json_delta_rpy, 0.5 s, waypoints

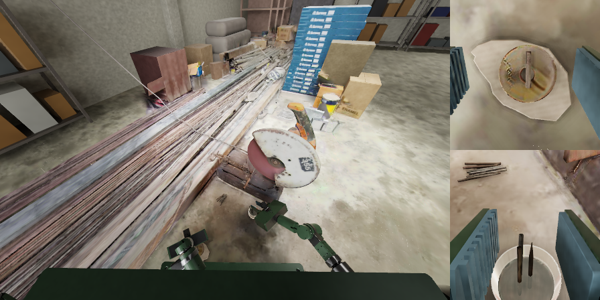R 534 -136 124, 65 53 -55, 63 -78 -1, 32. L 356 188 126, 30 14 -94, 44 -90 0, 59. Base. Camera 141 -2 939, 72 3 -70, 2 -100 -3

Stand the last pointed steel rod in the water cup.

{"right": {"position": {"x": -23.4, "y": -18.3, "z": 26.0}, "rotation": {"roll": -5.4, "pitch": 6.6, "yaw": -0.2}, "grip": 0.70}, "left": {"position": {"x": -0.2, "y": 0.0, "z": -0.1}, "grip": 0.70}}
